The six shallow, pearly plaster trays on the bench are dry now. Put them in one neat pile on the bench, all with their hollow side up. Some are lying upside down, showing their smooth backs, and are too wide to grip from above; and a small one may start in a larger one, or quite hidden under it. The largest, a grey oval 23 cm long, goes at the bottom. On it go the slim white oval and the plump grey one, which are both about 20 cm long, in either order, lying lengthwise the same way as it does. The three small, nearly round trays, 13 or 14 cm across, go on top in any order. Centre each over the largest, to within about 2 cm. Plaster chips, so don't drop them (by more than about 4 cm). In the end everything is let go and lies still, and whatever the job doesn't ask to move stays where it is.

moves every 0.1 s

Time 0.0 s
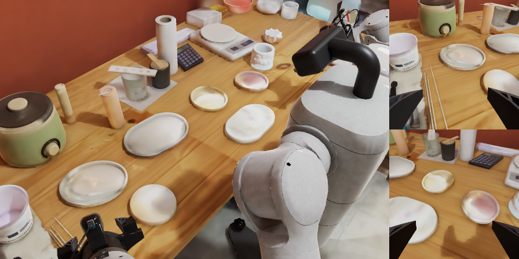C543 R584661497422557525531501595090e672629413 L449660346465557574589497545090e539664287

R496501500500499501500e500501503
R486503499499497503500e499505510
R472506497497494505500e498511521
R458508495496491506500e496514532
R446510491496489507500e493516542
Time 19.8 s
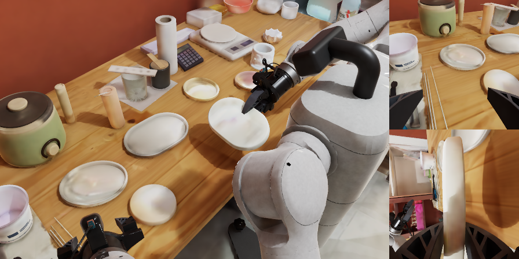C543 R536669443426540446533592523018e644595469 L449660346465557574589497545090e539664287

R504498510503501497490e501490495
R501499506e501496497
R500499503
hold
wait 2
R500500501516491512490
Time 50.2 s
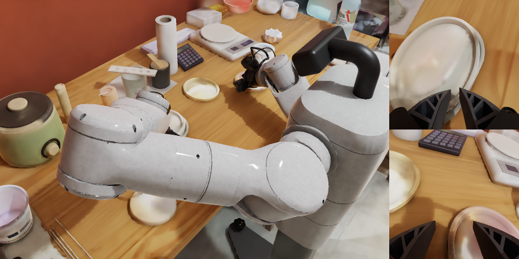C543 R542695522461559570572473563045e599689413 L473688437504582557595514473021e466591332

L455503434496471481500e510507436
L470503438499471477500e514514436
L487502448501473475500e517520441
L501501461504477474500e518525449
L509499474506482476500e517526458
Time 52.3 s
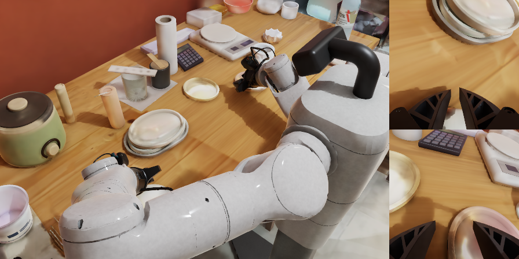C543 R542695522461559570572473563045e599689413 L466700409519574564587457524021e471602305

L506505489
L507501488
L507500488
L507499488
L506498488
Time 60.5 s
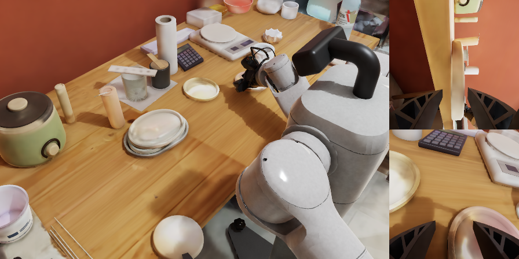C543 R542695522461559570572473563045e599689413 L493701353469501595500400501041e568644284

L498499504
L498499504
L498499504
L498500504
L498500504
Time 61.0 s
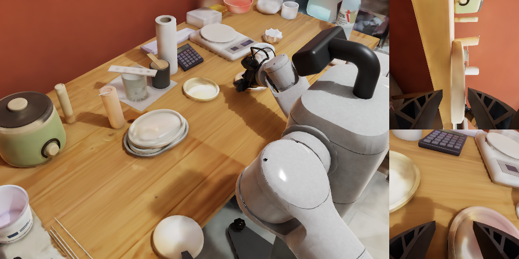C543 R542695522461559570572473563045e599689413 L493702354469501595500400501041e568644284

L498499504e496500497
L498499504e496499497
L500500503
hold
hold
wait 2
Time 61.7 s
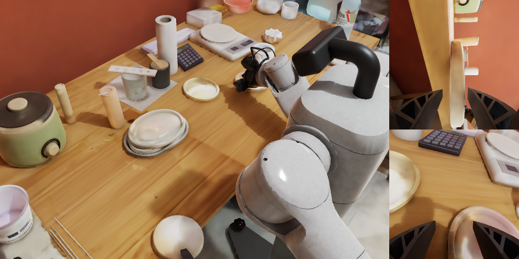C543 R542695522461559570572473563045e599689413 L492701355469500595500400500041e567644284

L500500501500500500460
L500500501500500500460
L500500500500500500473
L500502500500500500486
L500502500500500500486
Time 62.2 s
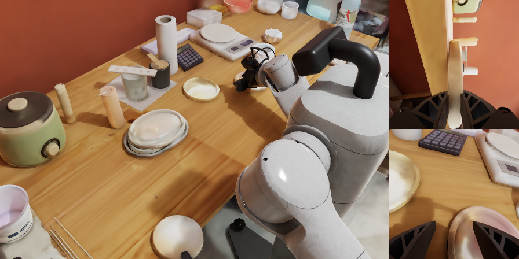C543 R542695522461559570572473563045e599689413 L492701356469499595500400499016e567644284

L500502500500500500486
L499496500498500501490
L498490500497499503490
L497485499497498504490
L496482499498498504490
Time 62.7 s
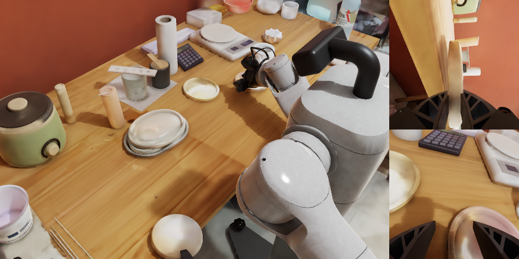C543 R542695522461559570572473563045e599689413 L491698356468503595504400504016e570642284

L496483499499498504490
L496484500497498506490
L495484500495497508490
L495482500495496509490e521497515
L496483500495496509490e523500519
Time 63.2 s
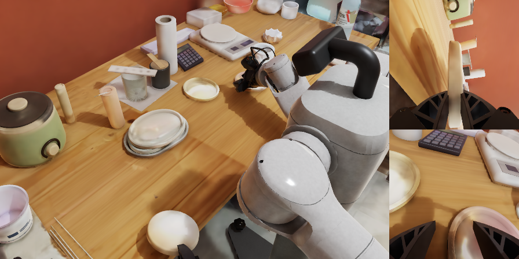C543 R542695522461559570572473563045e599689413 L490692355463508593515402514016e576638287

L494482500495496510490
L493481500495496510490
L494483500494496510490e518500519
L493484500493496510490e519504523
L492484500495496509490
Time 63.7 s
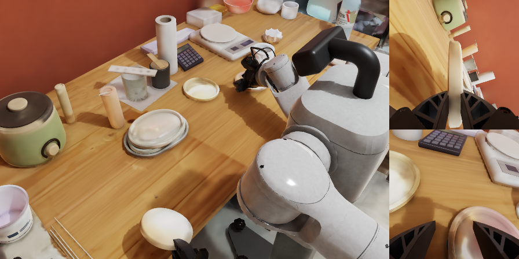C543 R542695522461559570572473563045e599689413 L487685355455512589529408527016e585638295

L490486501495496510490
L488488501493496512490
L492490501495497509490e509510518
L496492501498499505490e507512517
L495492501500499504490
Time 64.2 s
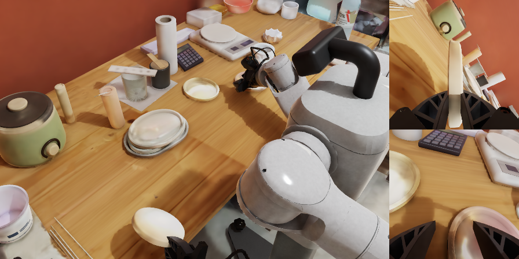C543 R542695522461559570572473563045e599689413 L483683355450515585539416538016e588640302

L496493502500499503490
L497494502500499503490
L497494502500499504490
L496494502499500504490
L497494502499500503490
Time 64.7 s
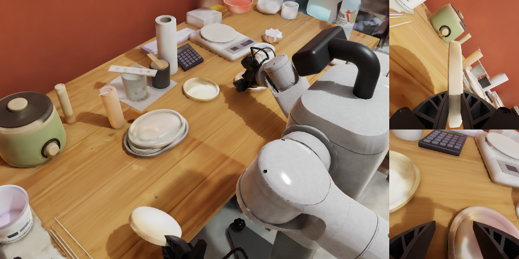C543 R542695522461559570572473563045e599689413 L482682355448515584542419540016e589641303

L497494501499499503490e502505507
L497494501500499503490e502505508
L496493502500499504490
L497493502500500504490
L498494502
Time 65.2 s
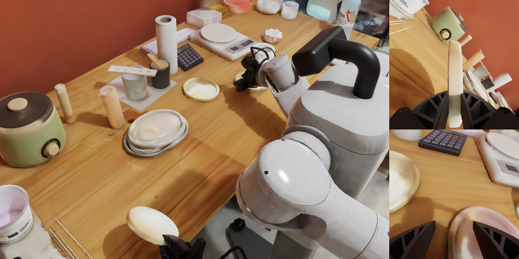C543 R542695522461559570572473563045e599689413 L480681355446515583544422543016e590642305

L499495502487503521490
L499496502474507540490
L501496503471509545490
L501496502471509545490
L501496502471508545490
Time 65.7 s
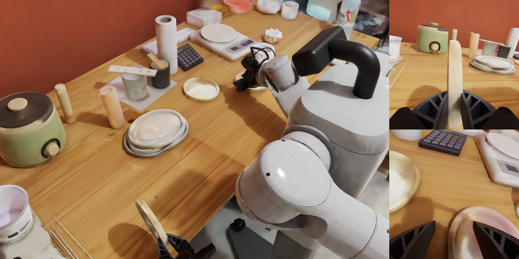C543 R542695522461559570572473563045e599689413 L480681355445515582583496556016e591645309

L500497502471508545490e501506508
L499497502471508545490e500508508
L500498502471509544490
L499497501471508545490
L497496500471507546490
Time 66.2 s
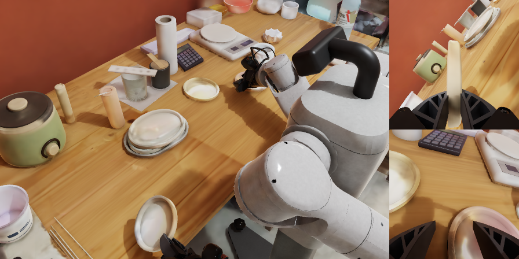C543 R542695522461559570572473563045e599689413 L480681355445515582555580522016e591651317

L495496500472506546490e498470460
L506498505464512553490e500477469
L513496509470514545490e500484481
L517493514478515535490e500489487
L519493515486514524490e500492491
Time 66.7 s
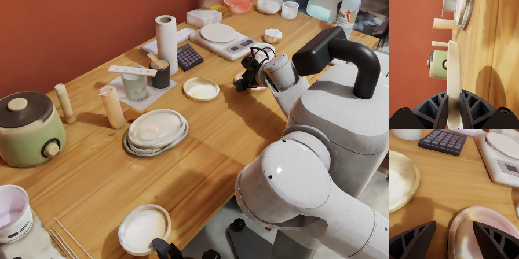C543 R542695522461559570572473563045e599689413 L477681353441515580516599493015e591647311

L516495512492511514490
L506499505498504503490
hold
hold
hold
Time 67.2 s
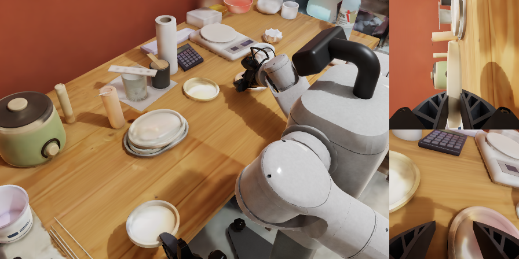C543 R542695522461559570572473563045e599689413 L480680355446514583508599488016e590646310

hold
L498499504501501501490e498503499
L492499515504502502490e492511496
L483497531508503502490e483523493
L477494548512506503490e472534491
L474490563514509503490e460543490
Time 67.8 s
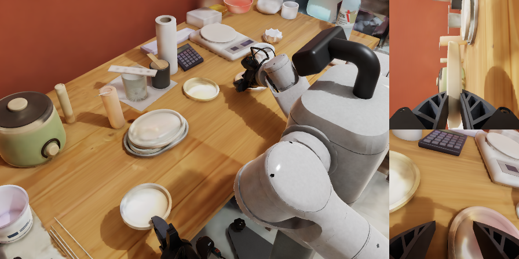C543 R542695522461559570572473563045e599689413 L473680369450503587506600499016e582655307

L474486576514511503490e449547491
L478481587513514503490e439548494
L485479594511517502490e429546498
L493478596507519502490e421540502
L501480593501520502490e416531506
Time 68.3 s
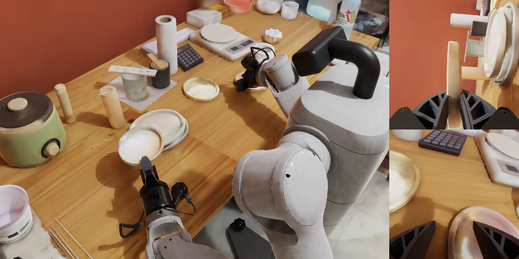C543 R542695522461559570572473563045e599689413 L467674413474489596508599513016e550675305

L507485584496519503490e415520508
L510493573492517504490e418509509
L510503560488515505490e423500510
L506509545486512506490e431492509
L499512532485508506490e441487508
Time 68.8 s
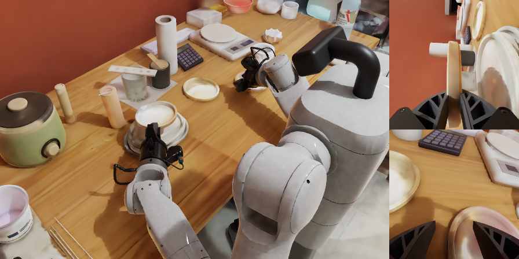C543 R542695522461559570572473563045e599689413 L471677444499508600505600492016e514678309

L495514521486505505490e453486506
L493510512490503504490e466487505
L494505506494502503490e480492503
L496501502498501502490e491496502
L498498501
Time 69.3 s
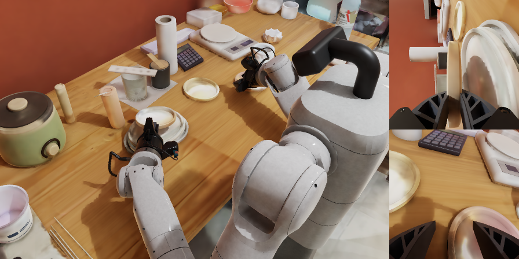C543 R542695522461559570572473563045e599689413 L470681448503521598500598479016e501674311

L499498501
L499498501
L498498501
L498498501
L499498501
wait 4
L500502500
L500504500
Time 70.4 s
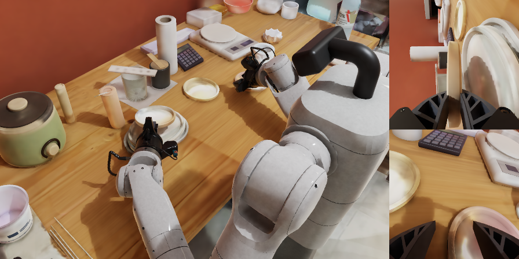C543 R542695522461559570572473563045e599689413 L469681448503521598499598479016e501674311

L500506500
L501506499
L501505499
L501506499
L501506500
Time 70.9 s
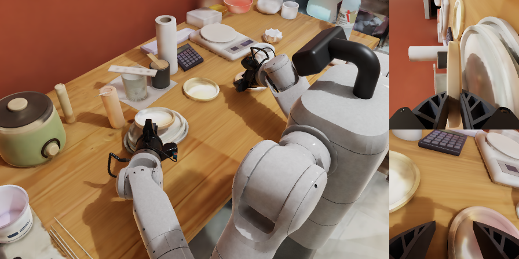C543 R542695522461559570572473563045e599689413 L469683448503520598499598480016e501674311

L501506500
L501505499
L501504499
L501505499
L501505499
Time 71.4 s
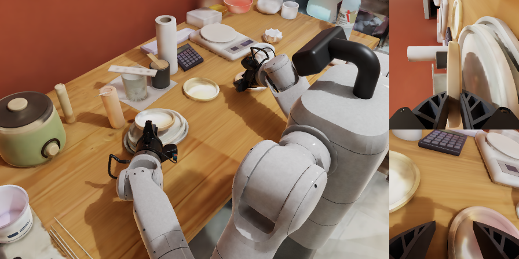C543 R542695522461559570572473563045e599689413 L469684448503520598499598480016e502674311

L502505499
L502505500
L501506500
L501505499
L501504499
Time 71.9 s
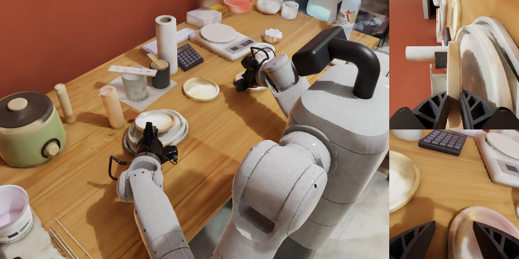C543 R542695522461559570572473563045e599689413 L469686448503520598499598480016e502674312

L501503499
L501503499
L501502500
L501502500
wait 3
L500501500500500500530
L500501500500500500530
L500500500500500500523
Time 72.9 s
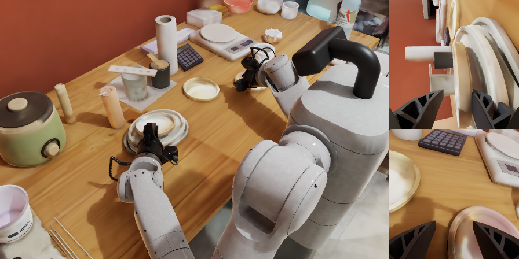C543 R542695522461559570572473563045e599689413 L469686448503521598499598479041e502674312

L500500500500500500505
hold
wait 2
L500500500494500500500
L500500501488500500500
L500498502486500501500
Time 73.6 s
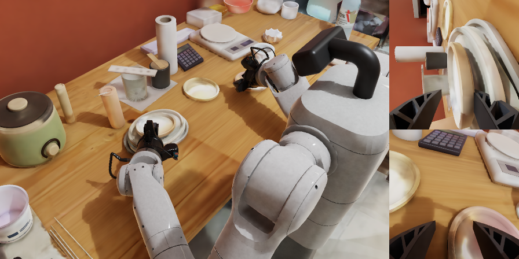C543 R542695522461559570572473563045e599689413 L470687448503532595500595468044e500674313

L500495503486500502500
L499493503487501502500
L498492504487501502500
L497492497493500501500
L499490491
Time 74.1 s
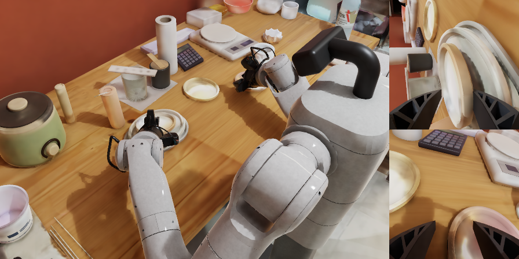C543 R542695522461559570572473563045e599689413 L470686448503550587499587450044e493671317

L498497486
L499500486
L499499487
L499498489
L499500491
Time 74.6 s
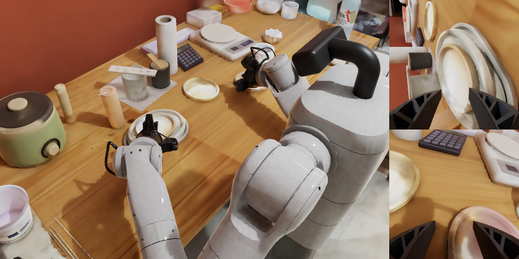C543 R542695522461559570572473563045e599689413 L470685442503550587499587450044e494669311

L499494494
L499489495
L498485495
L498484495
L498484496
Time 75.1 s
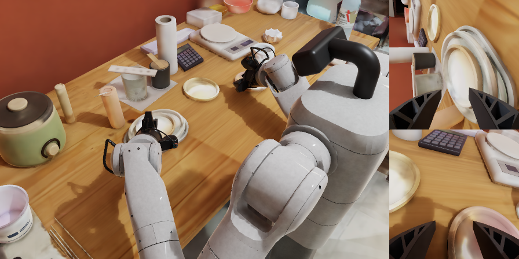C543 R542695522461559570572473563045e599689413 L470680440503550587499587450044e493667309

L498487497
L498492498
L498497499
L498499500
L498499500
L498499500
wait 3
L487498486499499500500e497490489
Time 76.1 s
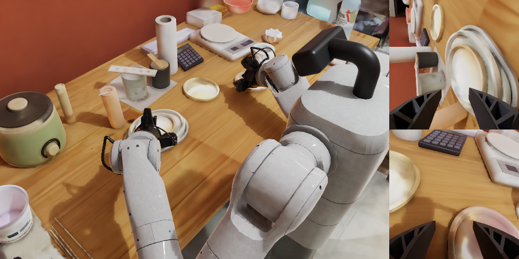C543 R542695522461559570572473563045e599689413 L469677438503550587499587450044e491665308

L462489458e493469467
L446473440e490449454
L456471450499499501500e491452463
L480485477e496475483
L496500494
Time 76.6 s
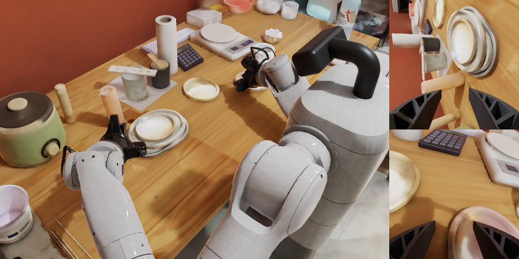C543 R542695522461559570572473563045e600689413 L452666420502550587499587450044e488650295

L501502499
L502502500
L501501500
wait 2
R502501499500495500500e510500504
R505502496500485500500e532499511
R512500492501477499500e549497517
